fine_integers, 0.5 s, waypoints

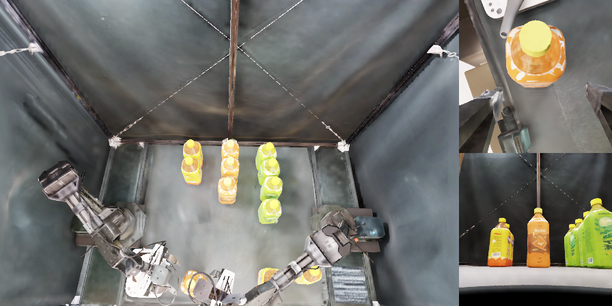R -239 75 233, 19 57 -80, 94 -35 -2, 69. L -202 188 242, -21 -62 -76, 95 -31 -1, 69. Camera -214 13 1251, 43 -1 -90, 1 -100 2
-23867,7461,23308,-21955,-15152,-7168,6860,-20213,18757,24201,21208,15398,-7997,6860

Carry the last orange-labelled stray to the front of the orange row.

-23567,7868,15744,-21780,-15256,-7469,6860,-21050,17521,15802,21085,15454,-7707,6860
